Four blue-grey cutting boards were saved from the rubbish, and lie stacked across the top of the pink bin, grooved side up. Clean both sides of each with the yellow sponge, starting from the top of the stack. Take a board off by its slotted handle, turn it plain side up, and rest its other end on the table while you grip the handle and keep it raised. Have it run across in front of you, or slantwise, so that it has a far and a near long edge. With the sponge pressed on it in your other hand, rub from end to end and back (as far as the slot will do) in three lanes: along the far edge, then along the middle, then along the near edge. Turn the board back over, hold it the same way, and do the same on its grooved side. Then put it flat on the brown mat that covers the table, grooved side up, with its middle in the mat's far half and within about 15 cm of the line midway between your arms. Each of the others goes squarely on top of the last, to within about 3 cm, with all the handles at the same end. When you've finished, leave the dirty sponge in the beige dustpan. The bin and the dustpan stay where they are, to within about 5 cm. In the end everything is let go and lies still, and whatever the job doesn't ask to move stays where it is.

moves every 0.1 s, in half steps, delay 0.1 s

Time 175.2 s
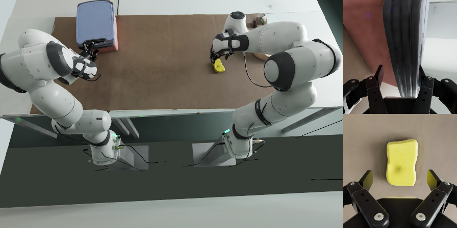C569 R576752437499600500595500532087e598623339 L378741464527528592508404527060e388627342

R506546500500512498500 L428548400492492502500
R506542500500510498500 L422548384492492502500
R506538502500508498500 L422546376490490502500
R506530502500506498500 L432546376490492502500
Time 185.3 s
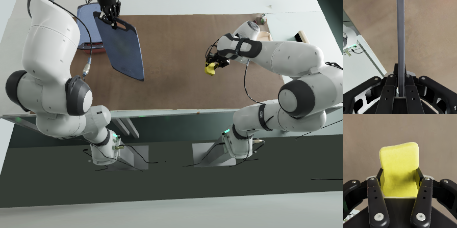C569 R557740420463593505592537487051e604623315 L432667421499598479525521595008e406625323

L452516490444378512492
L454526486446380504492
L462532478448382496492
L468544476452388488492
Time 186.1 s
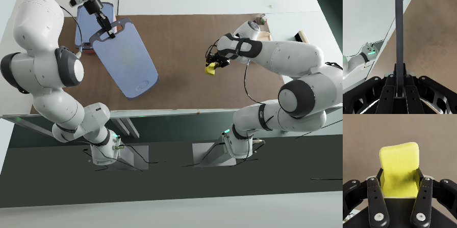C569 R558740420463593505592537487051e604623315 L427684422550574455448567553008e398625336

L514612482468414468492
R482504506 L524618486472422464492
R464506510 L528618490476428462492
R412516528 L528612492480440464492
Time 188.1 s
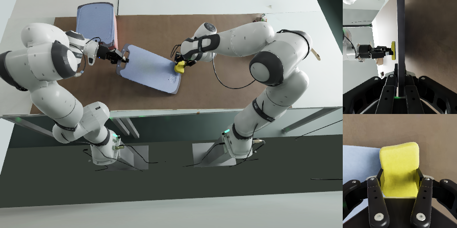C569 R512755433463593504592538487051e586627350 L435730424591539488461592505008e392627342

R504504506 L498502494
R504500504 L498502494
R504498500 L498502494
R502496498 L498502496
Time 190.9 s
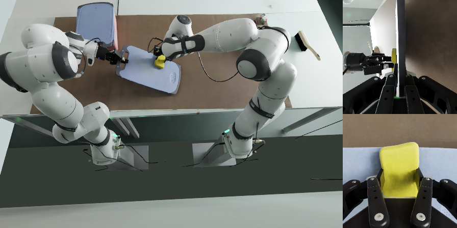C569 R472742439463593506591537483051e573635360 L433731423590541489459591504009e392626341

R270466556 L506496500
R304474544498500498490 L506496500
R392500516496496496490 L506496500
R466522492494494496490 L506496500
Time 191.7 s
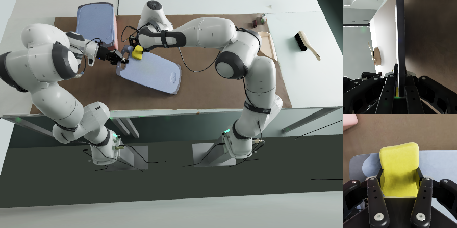C569 R453735443464593506591537482051e564642364 L434731423590541488459591504009e392626341

R766628412496496494490 L498494504
R776634416496496496490 L498494504
R758626414496496496490 L498494504
R736616414498494496490 L498496502
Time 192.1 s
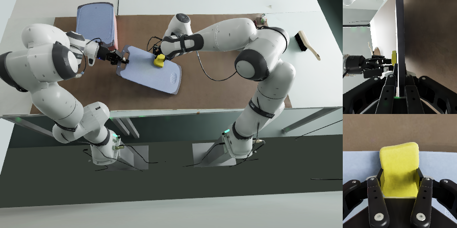C569 R490749436464593505591536483051e577631356 L435731423590541488459591505009e392626341

R666590378496496498490 L498496502
R604568344 L496498502
R512536344494498500490 L496498502
R446514354494496500490 L496500500
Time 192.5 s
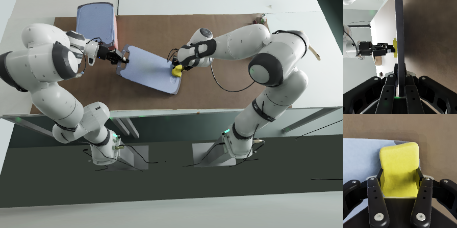C569 R509758422464593505591536482051e584626347 L435731423590541488459591505009e392626341

R374496420492496502490 L496500500
R324488480492498504490 L496502500
R284474528494498502490 L496502500
R254466556494498502490
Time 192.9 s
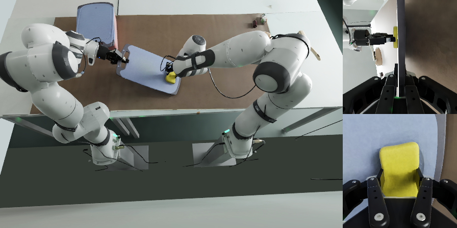C569 R487749415464593506591537483051e581627346 L434730423591541488460591505008e392626341

R240462562494498502490
R240462562494500500490 L502502498
R272470554 L504502498
R298476544496500498490 L506502498
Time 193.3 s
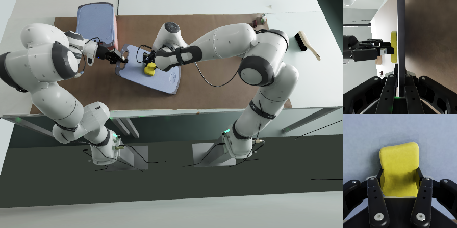C569 R459737422463593506591537483051e572632354 L433730424591541489460591505008e392626341

R376500522496498496490 L508502498
R442518504496496496490 L508502496
R532544480496496496490 L508502496
R598558462496496494490 L508502496
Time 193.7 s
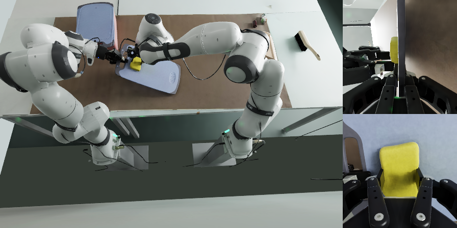C569 R447734424464593506591537482051e567636357 L433731424591541489460591505008e392626341

R664582446496496494490 L508502496
R714600432496496494490 L508500498
R748614428496496494490 L508500498
R762622426496496494490 L506500498
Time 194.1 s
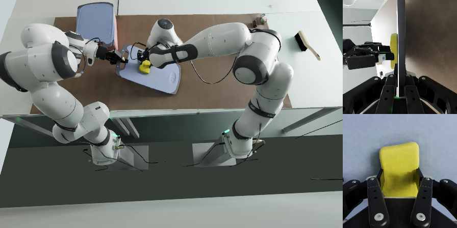C569 R467741420463593505591537483051e574631352 L434731423591540488460591505008e392626342

R752620430498496494490 L504500500
R736612434498494494490
R678590398498496496490
R628572364496498498490
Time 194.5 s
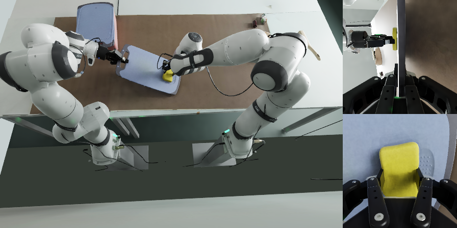C569 R502755411464593505591536483051e585625340 L434731423591540488460591505008e392626342

R536542348
R468518346494496500490
R384498406492496502490
R326486468490500504490
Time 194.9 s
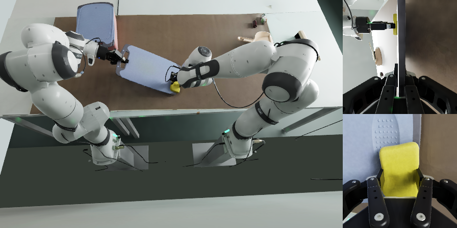C569 R502757395464593505592536483051e587624335 L434731423591540488460591505008e392626342

R276468520492500504490
R238460550490500502490
R218454562492500502490
R214452566492500502490
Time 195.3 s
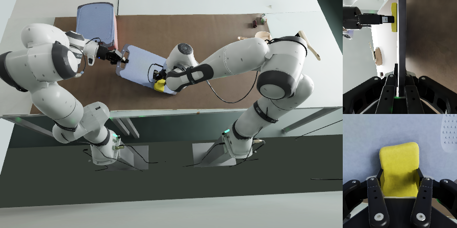C569 R471744398463593506591537483051e580627341 L434731423591540488460591505008e392626342

R242458560494500500490
R268464552496500498490
R344488532
R410506514496498496490
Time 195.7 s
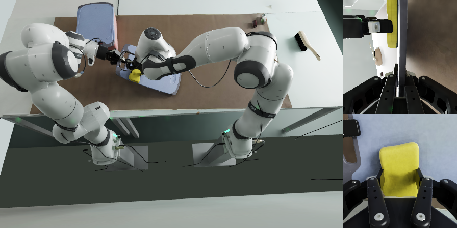C569 R440731405463593506591537482051e568633352 L434731423591540488460591505009e392626342

R510536488496496494490
R588552470496496492490
R660576454498496492490
R720598440498496492490
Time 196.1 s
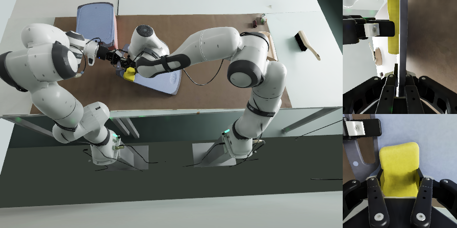C569 R442733405464593506591537482051e568634351 L435731423591540488460591505009e392626342

R764616434498496492490
R790626430498496492490
R786630432498496492490
R772622438498498494490
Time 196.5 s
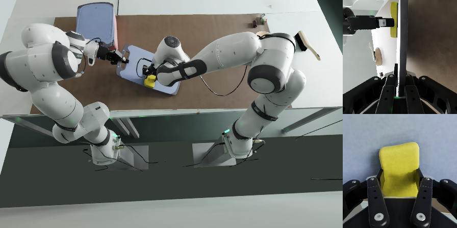C569 R477746398464593505592536483051e581626341 L435731423591540488460591505009e392626342

R718602446
R670584456498498498490
R588562478
R524546496500498504490
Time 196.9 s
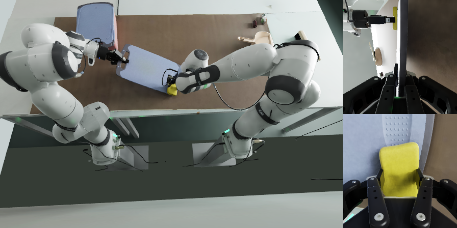C569 R504758393465593505592536483051e589623332 L435731423591540488460591505009e392626342

R494534500
R488528500
R490526500
R490524500
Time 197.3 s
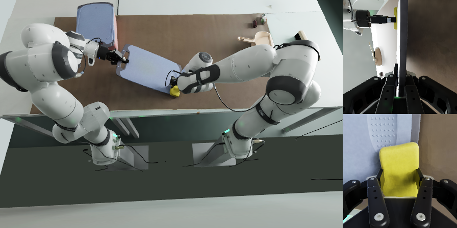C569 R505759393463593506591537483051e590623332 L435731423591540488460591504009e392626342

R490526500
R490526500
R490526500
R490526500
R500510502
R510494504
R544460514 L498486502
R578428522498496500490 L498472500
R618414540498496500490 L498438498500504502492
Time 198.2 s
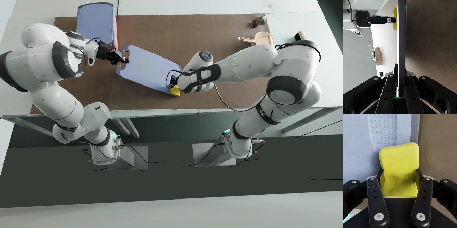C569 R507756395464593505592537484051e593623329 L435730424591541488460591505008e393626340

R646410548500496500490 L498408496500510504492
R660426556500494502490 L496382492502524510492
R662444558502492502490 L496366484504538516492
R656464562500492502490 L496360476506556522492
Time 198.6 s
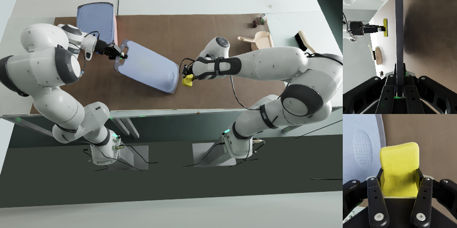C569 R530744406464593506592536484051e604623319 L434718425587547485454588509008e396625335

R648476566500492502490 L500358476508568526492
R626486558498492502490 L498360478510578530492
R606488552498492502490 L496364486514582532492
R570488540498492504490 L492366494520584534492
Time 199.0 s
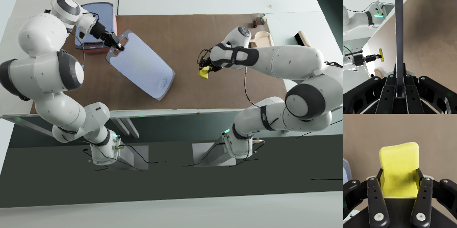C569 R552742416465593506592536485051e608624315 L434699422567565464445576535008e400625332

R544488530498492504490 L488372502524586534492
R520494516498492502490 L484380514532588530492
R508498508496492502490 L480386522536588528492
R502500504496492502490 L476398534544588526492
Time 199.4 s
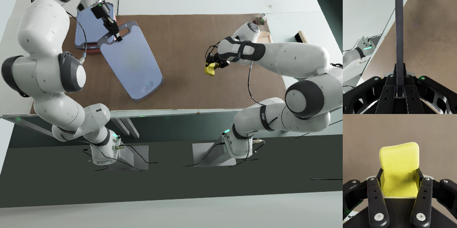C569 R558740419464593507592537485051e609624315 L434680422535584459452553570008e401625332

R500500504496494502490 L474408540550586524492
R500500506498494502490 L476424542556590518492
R500500506498494502490 L476438542560592514492
R500502506498494502490 L476458538566600506492
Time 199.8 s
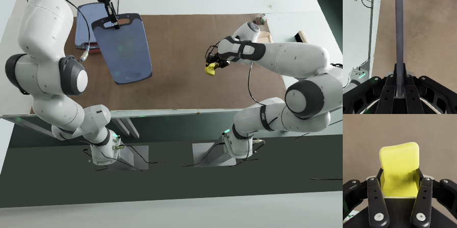C569 R558740419463593506592537487051e609623315 L435667429510598482491519598008e404625327

R500504504 L476472528568606502492
R498504504 L472498512566614492492
R496504502 L470516500562618486492
R494502500 L476536488554620474492
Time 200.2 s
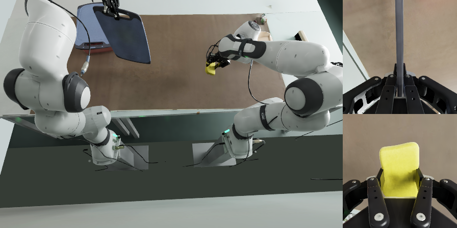C569 R558741420463593505592537488051e608623316 L435663433512599509540487591008e406625315

R494500498 L480550484548622468492
R494498498 L488566482540618460492
R494496498 L496578484536614454492
R496496498 L504594484528604448492
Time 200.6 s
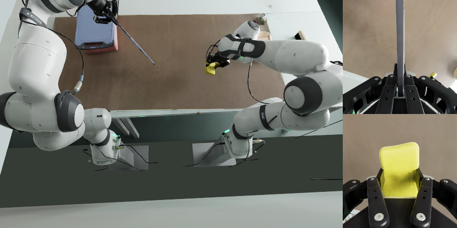C569 R558741420464593504592537488051e608623317 L433671431539591515578458547008e401626303

R496496498 L510604484522596444492
L514620484516580440492
L516632486510568438492
R480500504 L516644484504554436492
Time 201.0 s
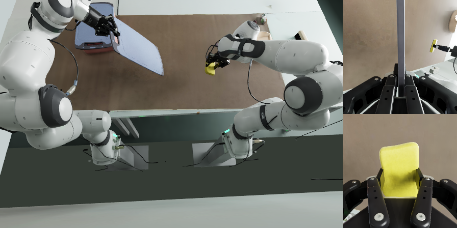C569 R558741420463593504592537488051e608623317 L432689427567574502574433508008e394625308

R462502508 L514648482500544436492
R410512524 L514638484498532442492
R364526540 L514628488496524448492
R322552556 L514608492496518460492
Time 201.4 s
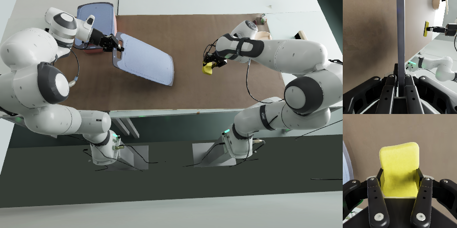C569 R548739421461592505591540489051e605623322 L433713424584553490553415497008e391624323

R300576566498504494490 L514592494496514468492
R318590564496504494490 L514570496498512478492
R342594562496504494490 L512558494500510484492
R388576552 L510546494500510490492
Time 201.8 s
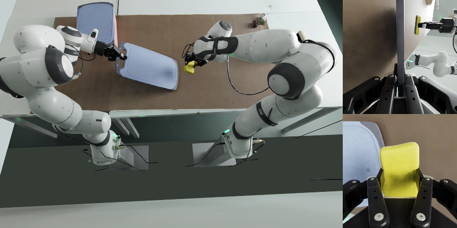C569 R521748427463593504592538489051e594624338 L433726424589543488543410497008e390625337

R422554542 L510540492500510492492
R456528530 L508530492500510494492
R476508518 L506524492500510496492
R488498510 L506522492500510498492
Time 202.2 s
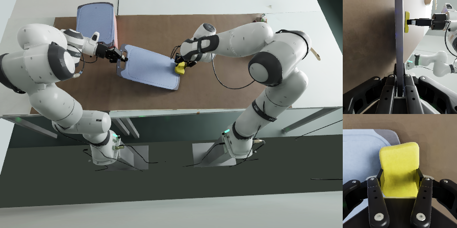C569 R512756432464593503593536489051e585627349 L434728424590541488541409497008e390626340

R492496506 L506520492500510498492
R492498504 L506520492500510498492
R494498502 L506520492500510498492
R494500502 L506520492498508498492
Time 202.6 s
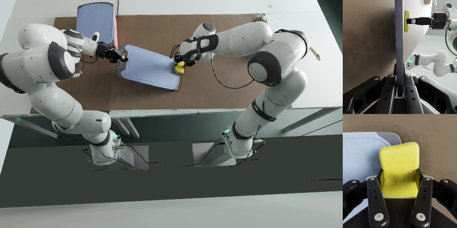C569 R512755432464593503592536488051e585627350 L434729424590541487541409496008e390626341

L504518494498508500492
L502512496498506500492
R504502502 L500508498
R506504500 L498502498
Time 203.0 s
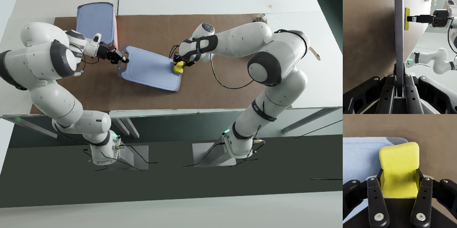C569 R511755432463593504592537487051e584627349 L435731424590540484539408496008e391627344

R504504500 L496500496
R502504498 L496500494
R502504498 L496500494
R502504498 L496500494
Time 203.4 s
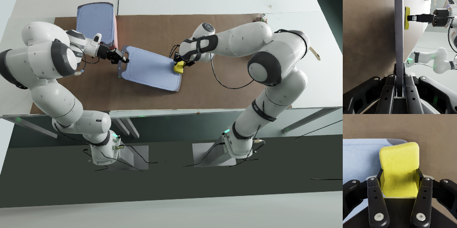C569 R511755432463593504592537487051e584627350 L435731424590539484539408496008e391627345

L496500494
L496500496
L496500496
L496498496
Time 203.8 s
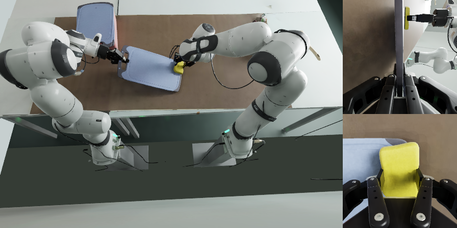C569 R511755432464593504592537487051e584627350 L435731424590540484540408496008e391627344

L498498496
L498498498
hold
hold
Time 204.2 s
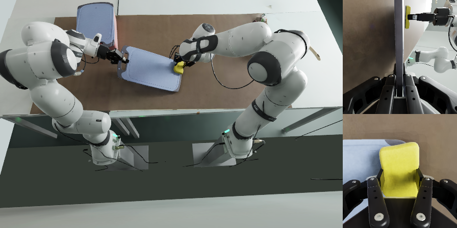C569 R511755432464593504592537487051e584627350 L434731423590540483540409495009e391627344

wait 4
R494524530504492498490
R490548562508484496490
R488544552506488496490
R486534532500494496490
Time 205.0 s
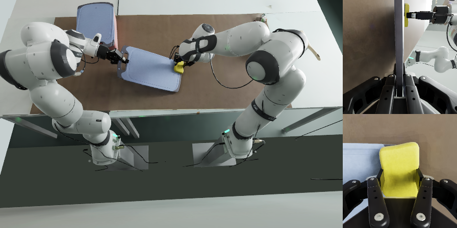C569 R511758436464593505593536492051e583628352 L434731423590541483540409495009e391627344

R448514514496498498490
R412502506494500498490 L502498502
R350482512494500498490 L504498502
R296466514494500498490 L506498502
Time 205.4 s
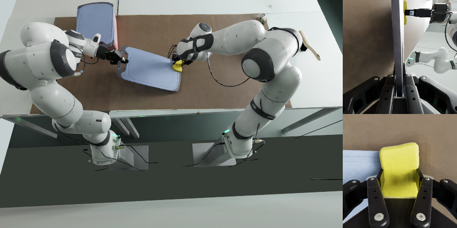C569 R502755439464593506593536492051e578631356 L433731423590541484541409497009e390627343

R248452520 L506498502
R222448526496500498490 L506498502
R216448528 L506498502
R222452532498502496490 L508498502
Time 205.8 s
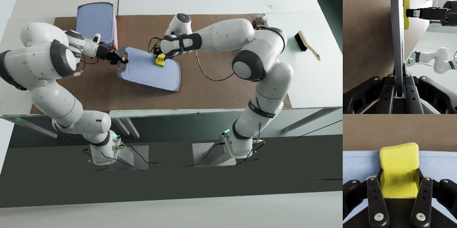C569 R466741441463593505592537492051e568638360 L433731423590541484541409497009e390627343

R266462528500502494490 L508498502
R306470524500502492490 L508496504
R398494508498500492490 L508496504
R472508492496500492490 L510494504
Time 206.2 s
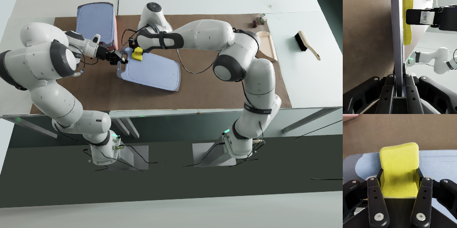C569 R442733443464593504593537492051e558645365 L433732422590541484541409497010e390627343

R564536474496500492490 L510492506
R630556458496500492490 L510492506
R700582448496500492490 L510492506
R754604438496498490490 L508492506
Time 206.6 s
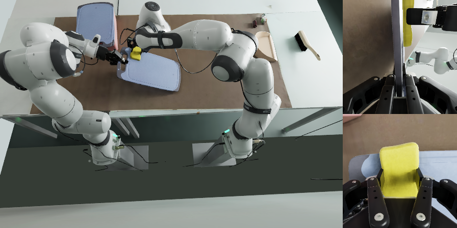C569 R454737442462593505592538492051e563641363 L434732422590541484541409497010e390627343

R782618438496498490490 L506492508
R790624438496498490490 L504492508
R770618430496498492490 L502494506
R746610426496496492490 L500496504
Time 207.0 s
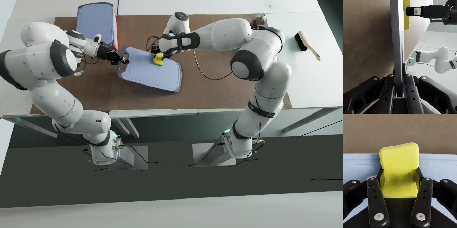C569 R492751440463593505592538492051e576632356 L435731423590541483541409495010e391627343

R682588382496498492490
R626570344494498494490
R534538336494498496490
R468512342492496496490 L496502500
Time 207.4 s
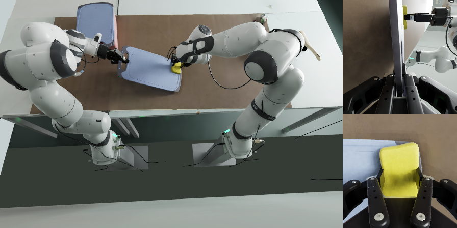C569 R508758428463593506592537491051e582628350 L435731423590541483541409494009e391627343

R390496398490496496490 L496502500
R330488450490498496490 L496502500
R282474492492498496490
R248464520492500498490
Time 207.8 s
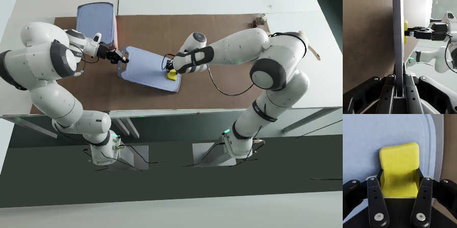C569 R488750419464593506593537492051e580628348 L434731423590541484541409495009e390627343

R238458532494500498490
R236458534 L506502498
R266466530498502494490 L510502496
R296474524498502494490 L514502494
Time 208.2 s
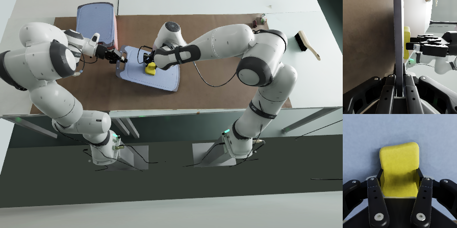C569 R459739422463593505592537492051e571633353 L432731424590541485541409495009e390627343

R376494512498502492490 L516502494
R442510500498500494490 L516500494
R536536486498500492490 L518500494
R600550474498500492490 L518498494
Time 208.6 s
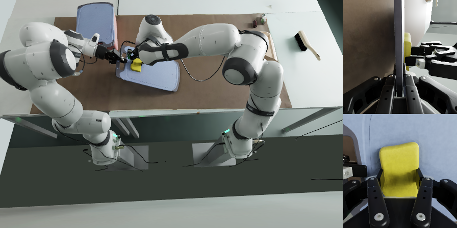C569 R446735422464593504593537492051e565637356 L432731424590541485541409495009e390627344

R666574462498500492490 L518498494
R724596452498498490490 L516498496
R764614452498500490490 L514498496
R780622452498500488490 L510498496
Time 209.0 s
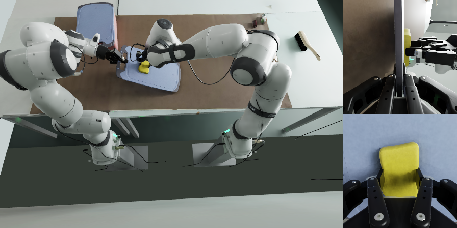C569 R466741421462592505592538492051e572632352 L434731423590541484540409495009e390627344

R772618452498498488490 L504498498
R756612452498496488490
R698594408496498492490
R646578366494500494490
